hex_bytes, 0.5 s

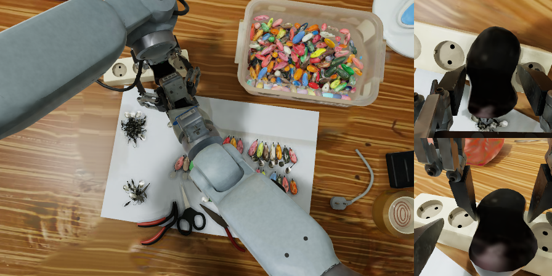R -93 694 233, -44 40 80, 88 0 48, 101. L -87 693 240, -4 99 10, 93 0 38, 53. Camera 748, 3 99 10, 100 -3 0

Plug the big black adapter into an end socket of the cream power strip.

7C17FC89A801801801000800800800800800800E0B
